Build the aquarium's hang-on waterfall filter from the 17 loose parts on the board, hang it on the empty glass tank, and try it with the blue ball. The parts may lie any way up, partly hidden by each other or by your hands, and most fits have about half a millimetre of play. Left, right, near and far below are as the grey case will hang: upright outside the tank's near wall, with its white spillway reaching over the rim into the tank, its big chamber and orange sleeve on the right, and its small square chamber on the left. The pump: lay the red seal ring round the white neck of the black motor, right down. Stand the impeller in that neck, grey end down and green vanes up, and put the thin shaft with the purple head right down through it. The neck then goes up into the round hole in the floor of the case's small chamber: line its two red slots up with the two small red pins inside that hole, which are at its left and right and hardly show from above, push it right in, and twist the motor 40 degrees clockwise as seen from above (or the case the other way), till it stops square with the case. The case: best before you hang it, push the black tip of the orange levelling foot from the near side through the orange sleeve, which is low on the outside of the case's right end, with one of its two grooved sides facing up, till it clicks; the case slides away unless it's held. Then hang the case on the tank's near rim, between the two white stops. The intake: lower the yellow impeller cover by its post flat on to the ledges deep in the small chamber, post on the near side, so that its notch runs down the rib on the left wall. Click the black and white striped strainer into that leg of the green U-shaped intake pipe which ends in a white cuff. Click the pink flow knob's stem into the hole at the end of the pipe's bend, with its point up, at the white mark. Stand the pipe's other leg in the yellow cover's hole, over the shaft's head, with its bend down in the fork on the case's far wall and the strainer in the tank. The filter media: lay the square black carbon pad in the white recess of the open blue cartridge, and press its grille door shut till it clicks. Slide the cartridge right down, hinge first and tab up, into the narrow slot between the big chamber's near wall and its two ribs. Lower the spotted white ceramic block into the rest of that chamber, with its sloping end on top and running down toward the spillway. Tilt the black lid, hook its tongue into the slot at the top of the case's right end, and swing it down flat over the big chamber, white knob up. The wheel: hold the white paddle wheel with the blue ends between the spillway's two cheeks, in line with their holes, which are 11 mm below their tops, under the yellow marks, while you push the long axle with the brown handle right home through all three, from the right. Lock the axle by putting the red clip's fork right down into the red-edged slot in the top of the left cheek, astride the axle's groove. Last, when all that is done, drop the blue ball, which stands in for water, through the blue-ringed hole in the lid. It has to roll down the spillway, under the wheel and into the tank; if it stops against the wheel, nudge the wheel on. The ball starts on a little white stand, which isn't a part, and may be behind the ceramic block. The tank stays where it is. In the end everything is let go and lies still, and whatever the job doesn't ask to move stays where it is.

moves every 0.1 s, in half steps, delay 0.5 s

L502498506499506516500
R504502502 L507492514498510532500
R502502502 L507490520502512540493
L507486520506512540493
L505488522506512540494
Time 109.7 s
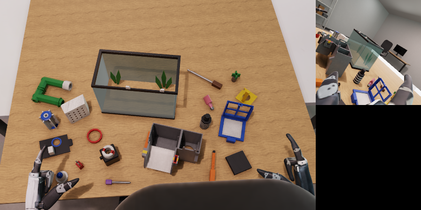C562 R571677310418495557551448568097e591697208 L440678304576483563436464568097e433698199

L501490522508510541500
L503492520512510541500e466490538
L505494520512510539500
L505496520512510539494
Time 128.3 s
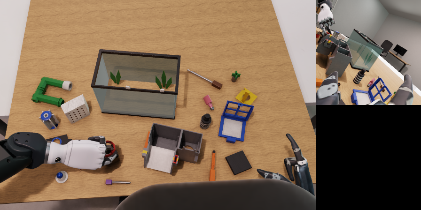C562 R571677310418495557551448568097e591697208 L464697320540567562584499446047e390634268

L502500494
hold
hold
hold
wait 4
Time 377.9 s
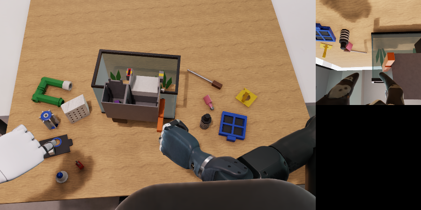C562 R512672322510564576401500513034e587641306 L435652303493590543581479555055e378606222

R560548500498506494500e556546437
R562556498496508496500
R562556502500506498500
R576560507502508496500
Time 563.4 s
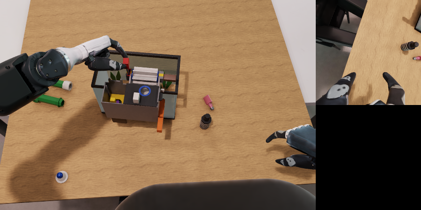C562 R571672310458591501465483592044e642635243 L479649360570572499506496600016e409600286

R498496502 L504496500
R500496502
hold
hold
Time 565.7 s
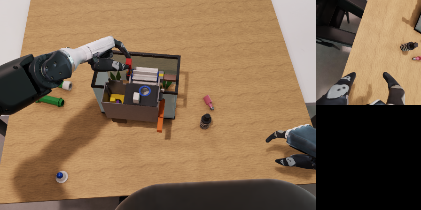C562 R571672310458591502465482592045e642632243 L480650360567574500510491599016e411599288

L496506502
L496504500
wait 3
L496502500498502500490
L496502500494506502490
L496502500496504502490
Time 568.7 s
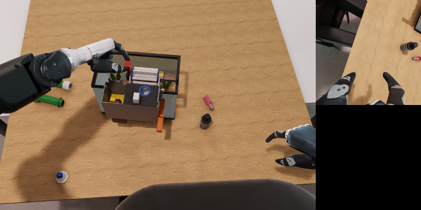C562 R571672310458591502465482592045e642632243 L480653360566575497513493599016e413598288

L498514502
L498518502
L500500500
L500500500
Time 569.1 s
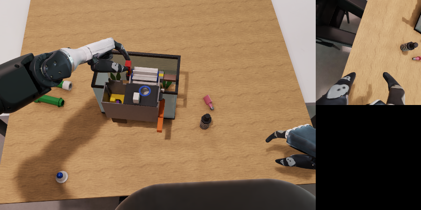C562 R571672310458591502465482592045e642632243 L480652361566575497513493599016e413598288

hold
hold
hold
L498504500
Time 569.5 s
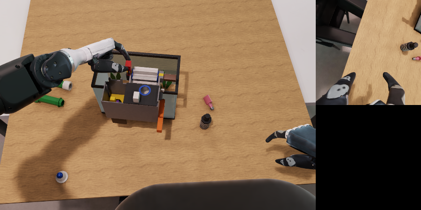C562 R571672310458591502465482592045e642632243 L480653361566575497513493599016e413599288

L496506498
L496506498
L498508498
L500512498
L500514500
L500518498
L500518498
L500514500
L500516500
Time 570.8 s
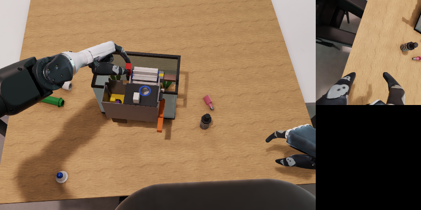C562 R571672310458591502465482592045e642632243 L480656360566575497512493599016e413600289

hold
hold
hold
L498504500
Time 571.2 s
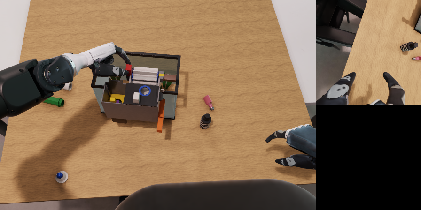C562 R571672310458591502465482592045e642632243 L480657361566575497512493599016e413601289

L496504500
L496504500500498500490
L494506498
L496508498
L496510500
L496512500
L496516498
L496514498
L496514498
L496514498
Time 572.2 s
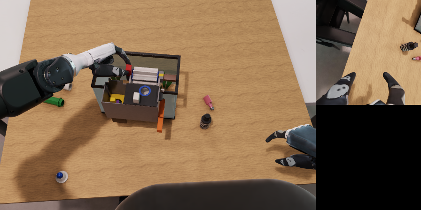C562 R571672310458591502465482592045e642632243 L480657360567575498512492599016e412601289

L496514498
L496514498
L496514498
L496514498
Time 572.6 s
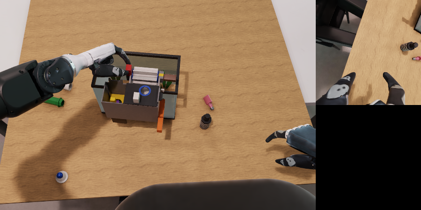C562 R571672310458591502465482592045e642632243 L480657361567574498512492599016e412601289

L496514498
L496514498498500502525
L496514498498500502525
L498514498498502500516
L498506498500500500505
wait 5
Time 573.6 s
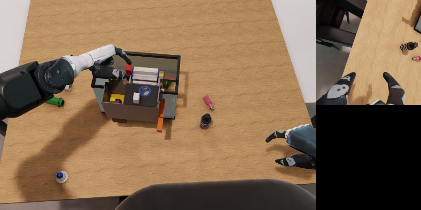C562 R571672310458591502465482592045e642632243 L479659361567575498512493599031e412602289

hold
hold
L498464500
L496426500500500502500
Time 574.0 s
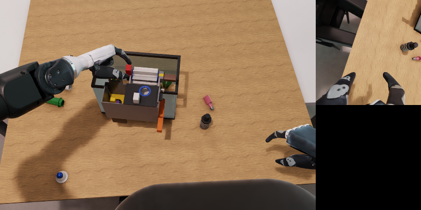C562 R571672310458591502465482592045e642632243 L479659361567575498512492599031e412602289

L471442512503500516500
L450476525510502531500
L440512526510500537500
L441530522506500536500
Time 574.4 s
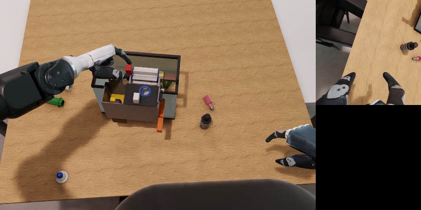C562 R571672310458591502465482592045e642632243 L479658360566575498512493599031e412601289

L467520514503500520500
L467520514503500520505
L455532517504500530505e521488509
L465526514503500522500e522488507
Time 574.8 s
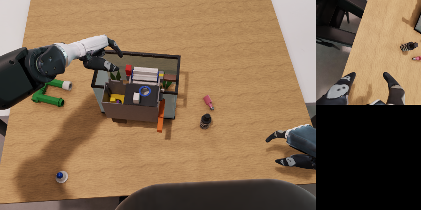C562 R571672310458591502465482592045e642632243 L470654363552586500514492599031e413595287

L467522516505502522500
L456528523508502529500
L467522516505500520500
L467526514505500522500
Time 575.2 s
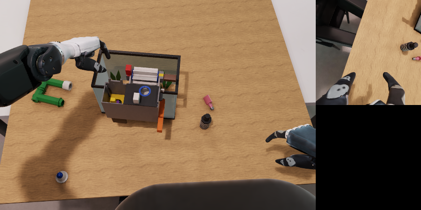C562 R571672310458591502465482592045e642632243 L463659365538593500516493598032e415594288

L455536519506500530500
L465530514503500520500
L469536512501500520500
L459544518504502528500e527516520
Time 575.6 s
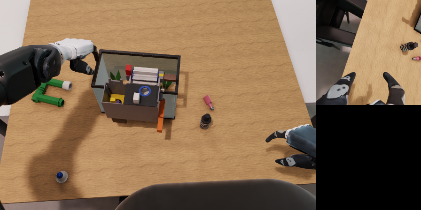C562 R571672310458591502465482592045e642632243 L455665367521598502518494598032e419593290

L469538512503502522500
L467538512503502522505
L455540519506500528505
L465536512503500522500
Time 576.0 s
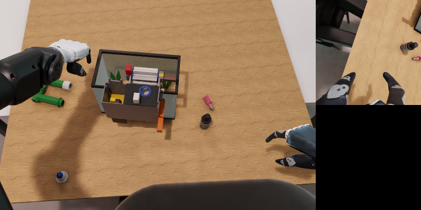C562 R571672310458591502465482592045e642632243 L447671370504600505519494598032e422594292

L467542510501502522500
L457544517504502528500
L465538512503500522500e505540512
L469544510503500522500e503546512
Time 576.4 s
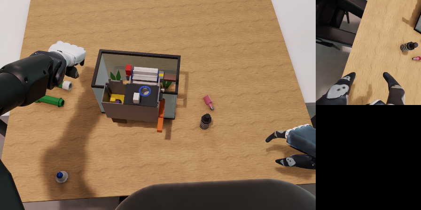C562 R571672310458591502465482592045e642632243 L440678373486599508522495598033e425597295

L459550516504500526500
L465544508501500520500
L468548506501500522500
L459544514504500526500
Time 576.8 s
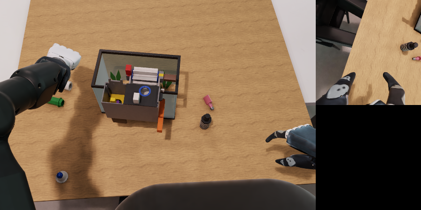C562 R571672310458591502465482592045e642632243 L431685376469594511523497597034e429603298

L465544512503500522500e521552511
L476544507501500516500
L480536507501502514500
L486530505501500512500
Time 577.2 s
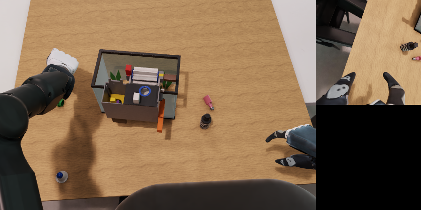C562 R571672310458591502465482592045e642632243 L424692378454588513524498597034e431612301

L488524505502500508500
L492518506502502508500
L492514506502500506500
L492514504502500504500
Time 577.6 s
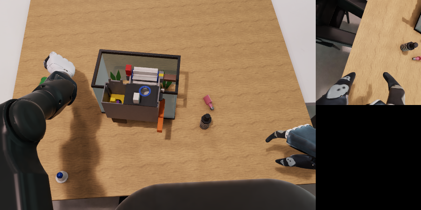C562 R571672310458591502465482592045e642632243 L417699380442580515524500597034e435620303

L494514504502500506500
L492514504502500506500
L496512504
L498506502
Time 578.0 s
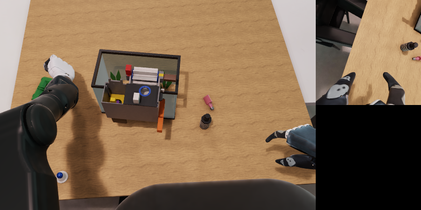C562 R571672310458591502465482592045e642632243 L414703381437576515524500597034e438625304

hold
hold
hold
hold
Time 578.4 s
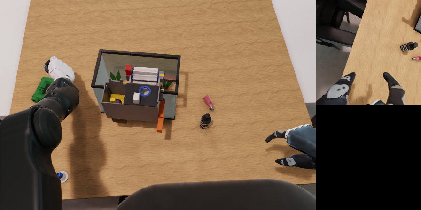C562 R571672310458591502465482592045e642632243 L413706382434573516525501597034e439629304

hold
hold
hold
hold
hold
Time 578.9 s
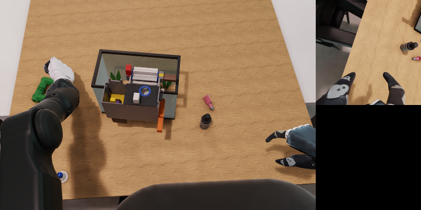C562 R571672310458591502465482592045e642632243 L412706382434573516525501597034e439630304

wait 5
L496512502
L492520504
L490524499
L492520498
L492516500e483526491
L494514502e479528491
L488520495
L484520495
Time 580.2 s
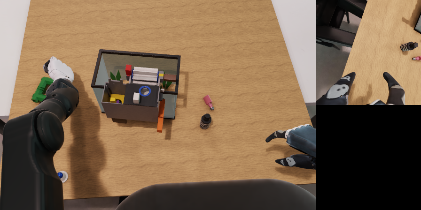C562 R571672310458591502465482592046e642632243 L412708383434573517524500597034e439633303

L488514497
L494508498
L500504498
hold
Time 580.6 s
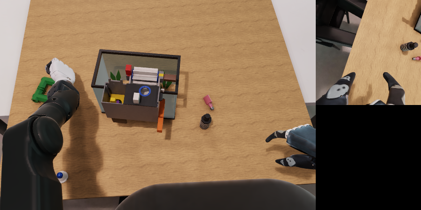C562 R571672310458591502465482592046e642632243 L412710384434573518526500597034e437637302

hold
hold
L500498500498500502464
L500500500498500502464
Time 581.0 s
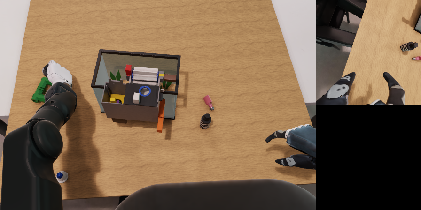C562 R571672310458591502465482592046e642632243 L409712383434573517525500597034e436640301

L500498502500500502482
L500498500500500502482
L500498500500500500482
L496470502
L494444502502500502490
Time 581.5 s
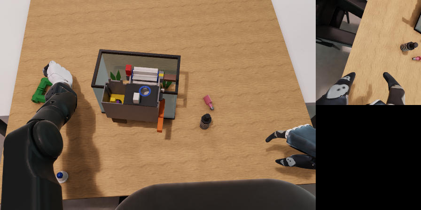C562 R571672310458591502465482592046e642632243 L409713383434573516525501597023e437640301

L494422506
L491410511506498502490
L491434511e474456496
L491462511e478484495
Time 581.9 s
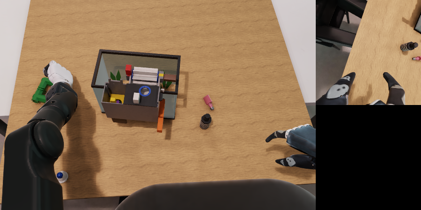C562 R571672310458591502465482592046e642632243 L410713383434573516525501597023e437639302

L492488504
L494496500
L496496500
L496496502
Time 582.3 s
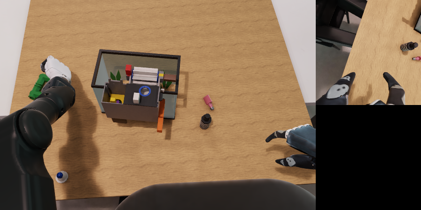C562 R571672310458591502465482592046e642632243 L410703382434573516526502597023e434629302

L496494504
L496492504
L496494502
L496494502
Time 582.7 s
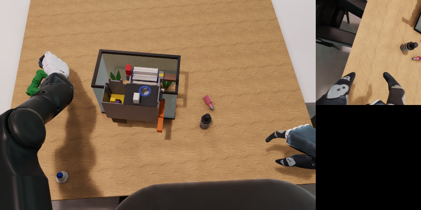C562 R571672310458591502465482592046e642632243 L410701383434573516525501597023e432627302

L498494502
L496494502
L496492504
L496492504
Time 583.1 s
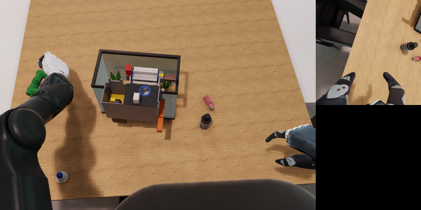C562 R571672310458591502465482592046e642632243 L410701382434573516525501597023e432628302

L496492504
L496492504
L496492504
L496494502
L496494502
L498494502
L496492504
L496494504
L496494502
L498496502
L498496502
L498494502
L498494502
L498494502
L498494502
L498494502
L498494504
R471492508506492506500 L505488488497502490490
R443484515513486511500 L512482471489506481490
R429478518517482515500 L510474467489506477490
R423478517517482517500e481540547 L508466472491504477490
R419482515517482515500e479538553 L510470471491502475490
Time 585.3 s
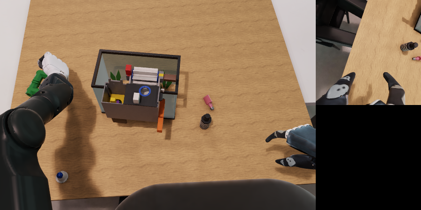C562 R571672310458591502465482592046e642633243 L410701382434573516525501597023e431627302

R423478515517482513500 L512472471491502477490e452466473
R419474515519482515496 L512474471491504477490e452472471
R417478513517484515500 L510478467489502475490
R417480509515484517500 L506482466489502475490
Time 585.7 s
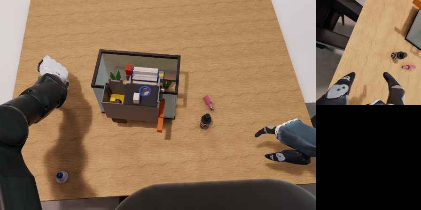C562 R562670313453588505459473587046e640639248 L412700376443581512529506596023e425620299

R415476507517486517500 L508478470489502475490
R417476507517486515500e459534554 L510478471491500475490
R418474503515486515500e459528554 L512476473491500475490
R422468505517488513500 L512478471491500475490
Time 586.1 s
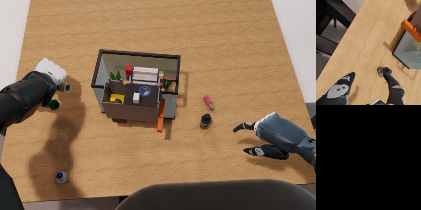C562 R549668315446584509452461579046e635646257 L416696370457590507534509594023e417613295

R420466503517490513500 L512480471491500475490
R420468499513490515500 L512480471491500475490
R418466495513490515495 L512480473489500475490
R420464495515490515495 L512482473489500475490
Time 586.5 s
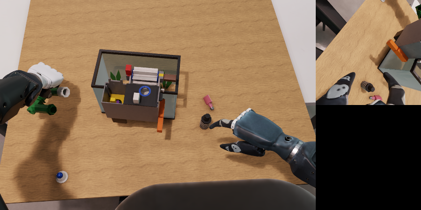C562 R533665317437577512449448568046e627655267 L419694362475597499537511592023e410609290

R420466491513488515500 L509482477491498475490
R423466489511492513500e404576524 L510486473491498475490
R421464489511494513500e391584517 L512488471491498475490
R415468479505490518500 L512488473491498475490
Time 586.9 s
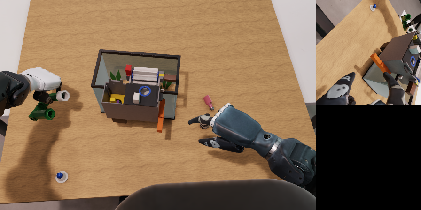C562 R521660318432571517450438561045e619661274 L422691356490599493540511591023e406608286

R415474475505490516500 L512486473492496473490
R421472481509494515500e405544510 L512486473492496473490e473522476
R419470477509492517500 L510488475489496475490e471528476
R447482483503492510500 L516488469488496467490
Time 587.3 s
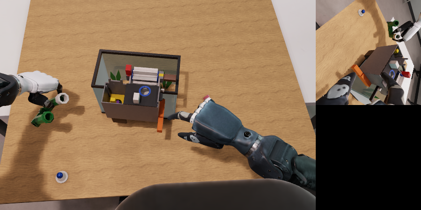C562 R508653318427565523452428550042e606669281 L425688351506599486542510590023e402608283

R477490491500496506500 L520488465488494463490
R494494498e467528482 L518488461486492461490
Re463534478 L517490459486492461490
R494504494 L521490459486492459490
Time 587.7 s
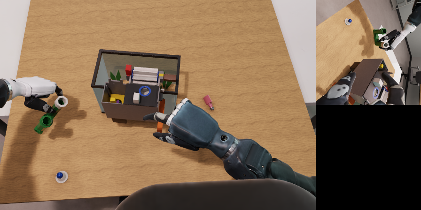C562 R494649316421557524457421544042e590679283 L428685346523595480543509590023e398610279

R494506494 L521494459484490461490
Re469522482 L518494463486490463490
Re461528478 L518490465486490463490
R494502496 L520488467486488461490
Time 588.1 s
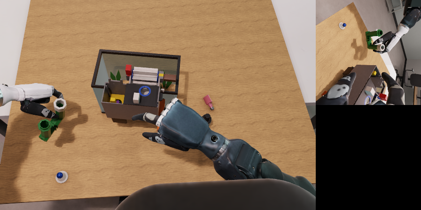C562 R490646315419554524459419541042e582682283 L433681340545585474542506591023e392619273

R492504496 L520490465486488463490
Re467518482 L520490467488488465490e482544459
Re461522480 L520488471488488465490e485548455
R494502496 L520490469486486461490
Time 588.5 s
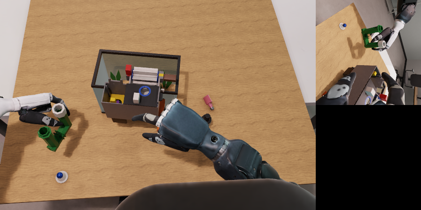C562 R490646314419554524459419541042e578685281 L437678333568567471537503593023e388627266

R494502494 L518496467484484463490
Re471512486 L518494471484484465490
Re467514484 L520490473486484465490e493540455
R494500496 L521488477488484465490e495548454
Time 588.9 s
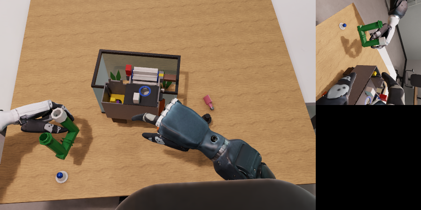C562 R490646315419554524459419541042e574688278 L442674328584546472531502595023e385633260

R494502496 L521492477486482463490
R500502500 L526496476484482463490
Re477508489 L523492477484482465490
Re471510486 L523488479486482465490e505550454
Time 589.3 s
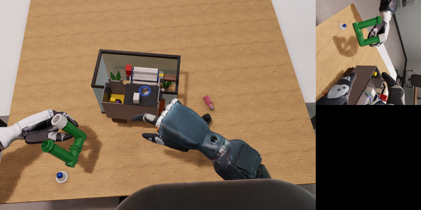C562 R490646314419553524459419542042e569691276 L447671322595521478522504597023e383639253

R494502498 L523486481488482465490e511560453
R494502498 L523490481486480463490
L523494483484480463490
L523490485486480463490
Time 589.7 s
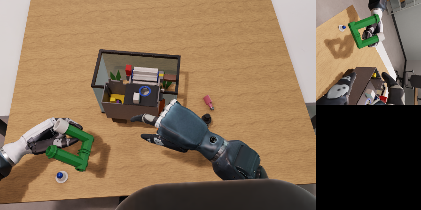C562 R490646314418553523459419542042e567692275 L451668319599497489511508599023e382646245

L523486487488478465490e529570456
Re483506491 L525486487488478465490e539580452
Re481506491 L525488487486478463490
R496500498 L527492490486480465490
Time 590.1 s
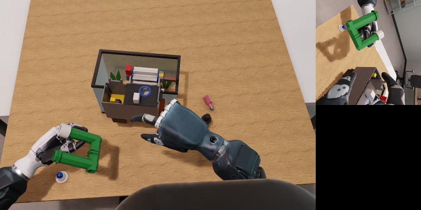C562 R489646314418553523459419542042e564693273 L456665316597474504500514599023e384656238

L529488492488480467490
L526484494490478467490e576590463
L526482496490478465490e595598460
L524484497488476463490
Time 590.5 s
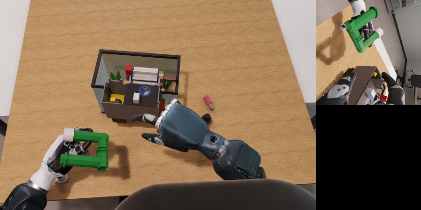C562 R490646314419553523459419542042e563693273 L460662315586454521489523597023e389667231

L526484500488476463490
L528482502492480467490e613572485
L526484502494484474490e611562487
Re488502495 L516488503495484478490
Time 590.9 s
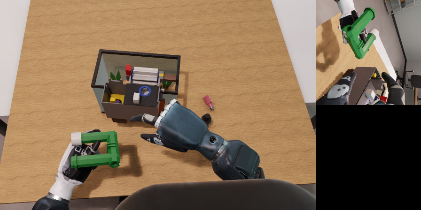C562 R489646314418553523459419542042e561693272 L465660315572441538480534592023e400681227

Re488502495 L510488501497490486490
L510490503497492486490
L512490503497490486490e570522496
L516490505495488484490e582524497
